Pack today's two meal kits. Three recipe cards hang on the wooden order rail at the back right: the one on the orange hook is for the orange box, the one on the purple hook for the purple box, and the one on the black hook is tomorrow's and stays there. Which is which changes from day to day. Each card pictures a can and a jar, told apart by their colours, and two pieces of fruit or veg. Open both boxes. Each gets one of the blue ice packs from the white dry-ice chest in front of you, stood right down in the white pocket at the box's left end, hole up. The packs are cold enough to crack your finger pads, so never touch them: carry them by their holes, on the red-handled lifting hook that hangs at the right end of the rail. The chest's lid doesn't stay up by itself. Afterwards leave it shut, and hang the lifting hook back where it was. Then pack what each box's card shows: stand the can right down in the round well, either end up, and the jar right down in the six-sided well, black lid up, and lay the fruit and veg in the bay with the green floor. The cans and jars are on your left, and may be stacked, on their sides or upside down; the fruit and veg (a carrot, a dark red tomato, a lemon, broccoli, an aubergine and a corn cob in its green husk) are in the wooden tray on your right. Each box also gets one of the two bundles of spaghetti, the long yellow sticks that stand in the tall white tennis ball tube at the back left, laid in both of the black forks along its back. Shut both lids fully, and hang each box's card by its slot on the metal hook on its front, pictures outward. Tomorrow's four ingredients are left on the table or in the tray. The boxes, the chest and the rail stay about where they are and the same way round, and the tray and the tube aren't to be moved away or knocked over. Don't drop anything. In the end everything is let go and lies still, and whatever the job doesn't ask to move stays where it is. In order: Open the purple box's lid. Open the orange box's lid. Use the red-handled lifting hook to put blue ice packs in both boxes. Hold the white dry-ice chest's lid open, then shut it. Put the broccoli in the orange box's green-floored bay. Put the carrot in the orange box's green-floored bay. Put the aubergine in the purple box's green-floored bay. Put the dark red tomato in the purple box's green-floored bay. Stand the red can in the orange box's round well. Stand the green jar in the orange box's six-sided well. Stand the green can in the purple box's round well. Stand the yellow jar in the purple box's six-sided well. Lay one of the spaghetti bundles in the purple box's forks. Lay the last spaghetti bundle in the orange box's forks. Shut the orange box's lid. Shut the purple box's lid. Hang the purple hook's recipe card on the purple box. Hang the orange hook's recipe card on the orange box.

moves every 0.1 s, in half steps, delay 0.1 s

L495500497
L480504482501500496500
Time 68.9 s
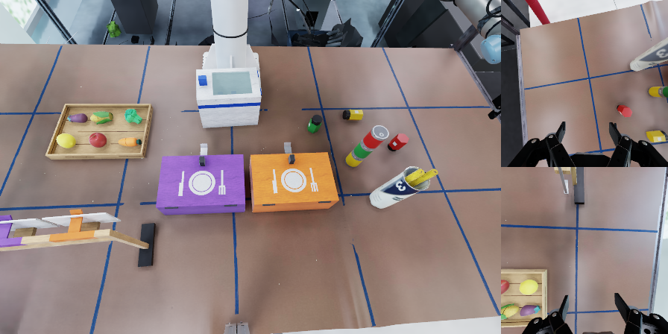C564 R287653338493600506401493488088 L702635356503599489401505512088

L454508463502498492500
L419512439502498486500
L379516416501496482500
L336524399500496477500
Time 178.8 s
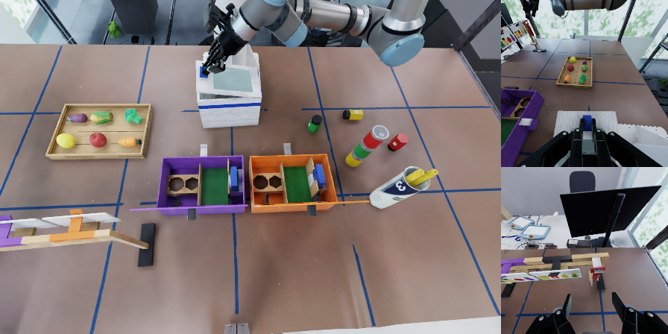C564 R317627281504581441400500493080 L470643403436577493489500599019

L483546502502500486490
L485544502501500488490
L487532503501500490525
L491520504500500494525
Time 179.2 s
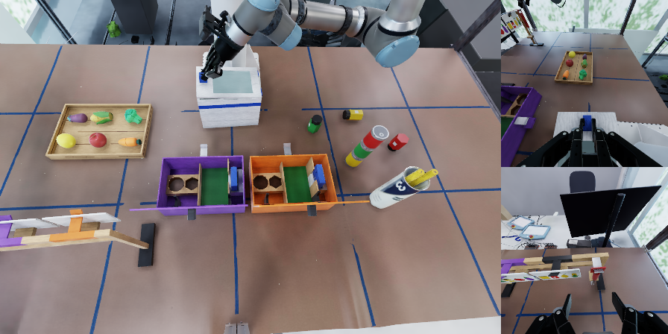C564 R317627281504581441400500493080 L468649403440580494490500599019

L493508504499502496525
L493502504499502498525
L501488504500502500524
L507478506500500500509
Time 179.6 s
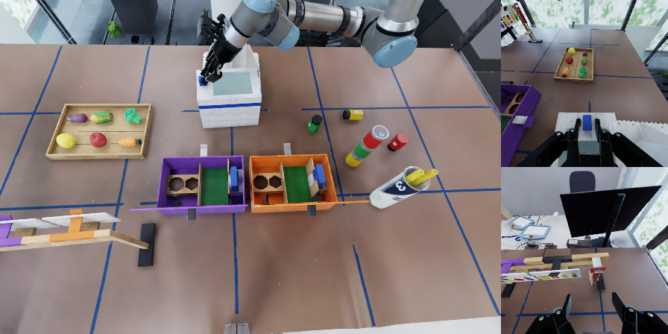C564 R317628281504581441400500493080 L468651403442582494490500599040

L513470506
L517466507
L517470505
L516470502
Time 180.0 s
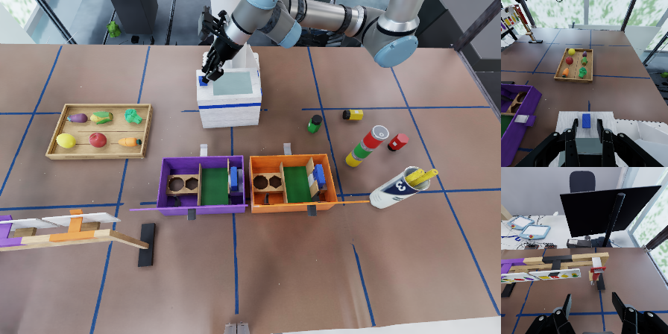C564 R317628281504581441400500493080 L469648403442582494490500599044

L516472502
L514472502
L514474502
L512476501
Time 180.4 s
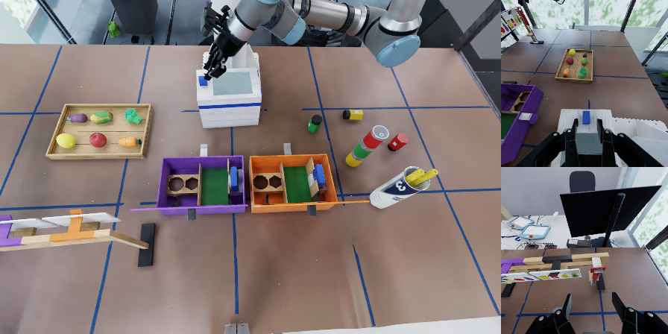C564 R317628281504581441400500493080 L471646404443582494489500599044

L510478501
L510480501
L508480500
L508482500
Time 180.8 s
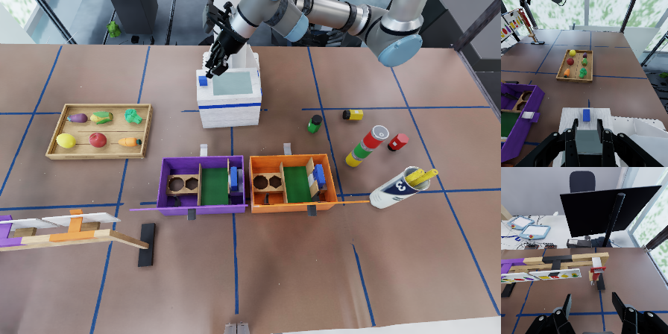C564 R317628281504581441400500493080 L473643404443582494489500599044

L506484500
L506486500499502502531
L506486502499502502531
L504488501500502500531
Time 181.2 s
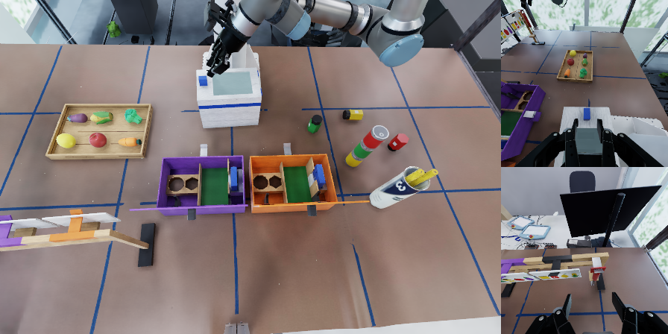C564 R317628281504581441400500493080 L474642403442582494489500599044

L504488501500502500531
L504488501500500500524
L504488501500500500509
L504488501
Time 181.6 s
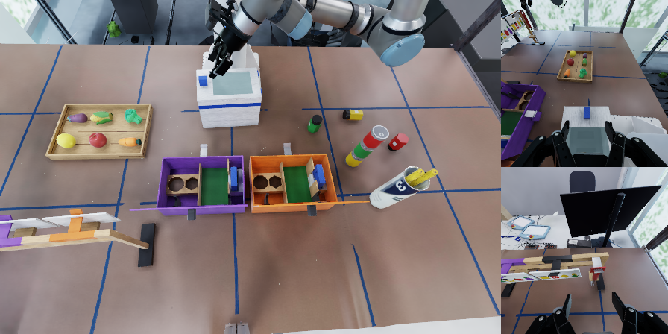C564 R317628281504581441400500493080 L475641403442582494490500599075

L502488499
L502488499
L502490499
L504490501
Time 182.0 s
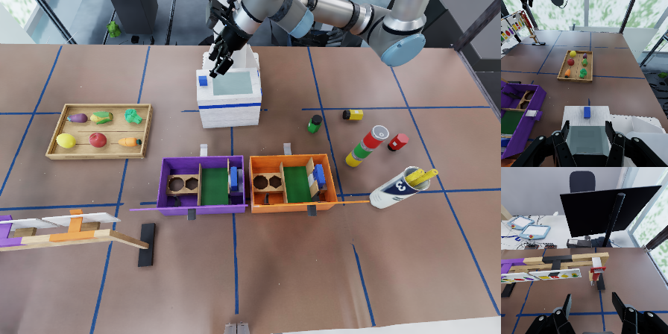C564 R317628281504581441400500493080 L475640403443582494490500599075

L504490501
L504490501
L502490501
L500492500
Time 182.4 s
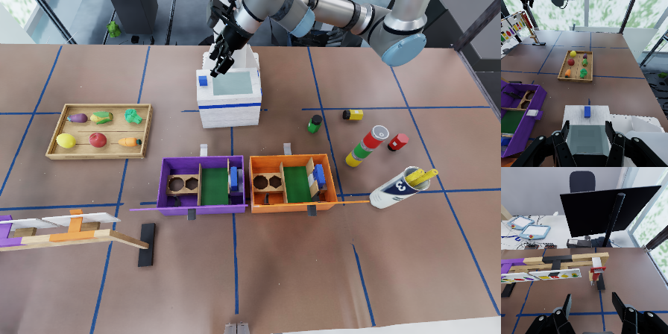C564 R317628281504581441400500493080 L476639403443582494490500599075

L500494500
L498494501
L498496501
L498496501
L498496501
L498496501
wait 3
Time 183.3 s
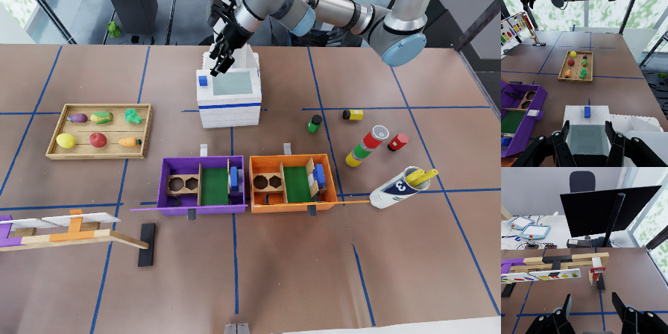C564 R317628281504581441400500493080 L476638403442582494490500599075

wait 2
L515506490501498498500
L558518460501492490500
L628532416504482478500
L713542366505470464500
L693534381506472469500
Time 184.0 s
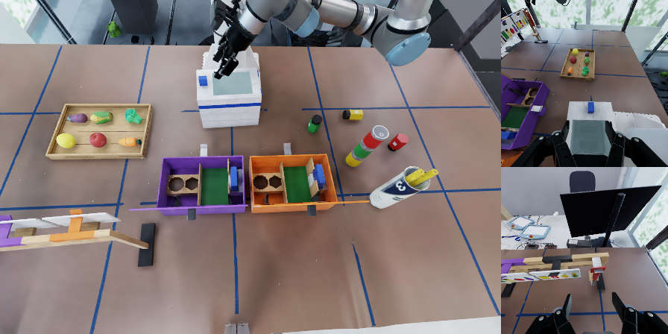C564 R317628281504581441400500493080 L482640399445584493487500599075

L759530357510460461500
L702518394508468471500
L775508376512454462500
L717504408510464472500
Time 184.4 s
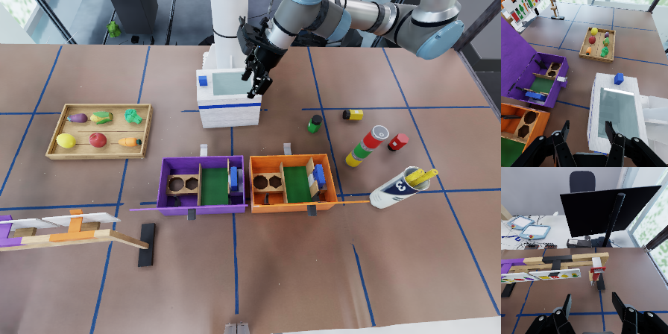C564 R317628281504581441400500493080 L508644383460591489474500596075

L796488398514446464500
L732486427512456472500
L805466427517438467500
L736470451513452474500
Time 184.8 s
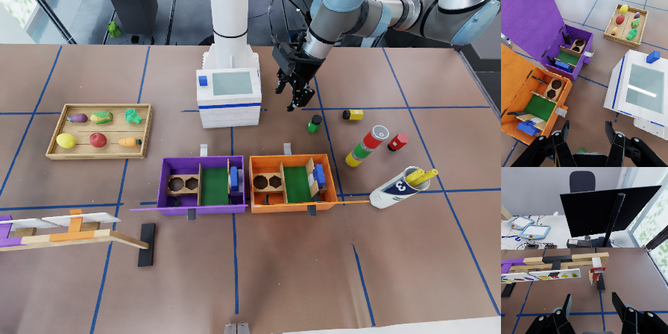C564 R317628281504581441400500493080 L539643372475596488456500590075

L798450461518434472500
L729458478513448481500
L776438496518430480500
L710450504514446485500
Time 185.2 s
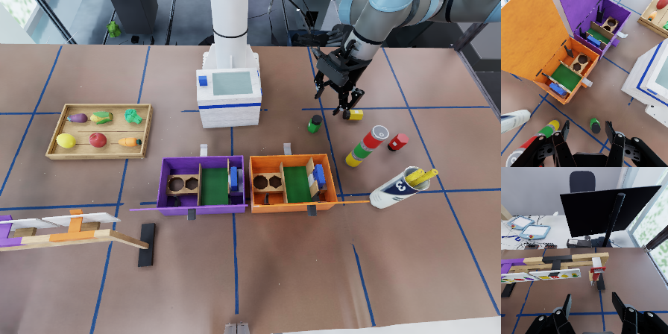C564 R317628281504581441400500493080 L571639366488599489436501577075

L742432525516432486500
L750422547518424488500
L699434544515436491500
L692432557514434493500
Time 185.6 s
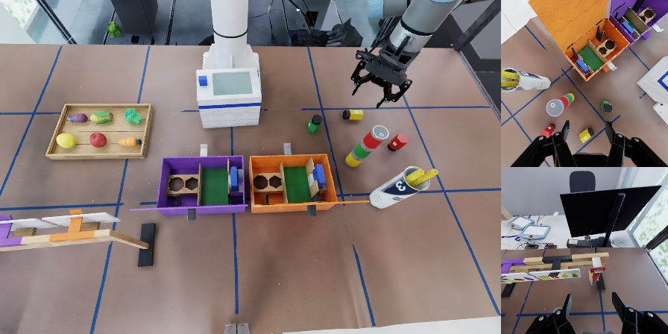C564 R317628281504581441400500493080 L599631368497600494418501558075

L660438561511440497500
L626448554509450498500
L587464539506464500500
L553478526504478499500
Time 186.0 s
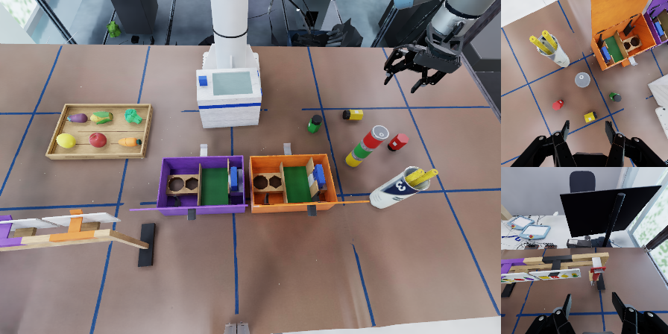C564 R317628281504581441400500493080 L619624375500600499407500536075

L529488514502488499500
L514494508500494500500
L509498504
L506498502
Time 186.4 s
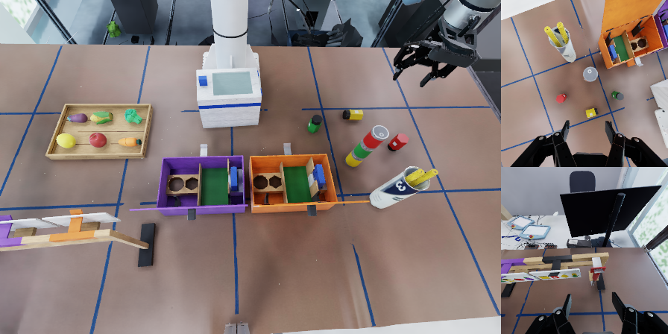C564 R317628281504581441400500493080 L623622377500600500404500530075

hold
hold
hold
hold
